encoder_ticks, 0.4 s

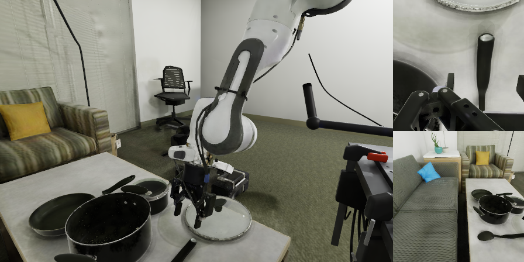R joints -25 75 20 -101 -15 174 -83, 558 35 97, 7 27 -96, -97 23 -1, 75. Camera 291 480 516, 45 -85 -29, -88 -47 0
1765,2901,2274,898,1877,4030,1102,75

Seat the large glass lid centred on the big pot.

1636,2827,2301,783,1886,4058,1098,85
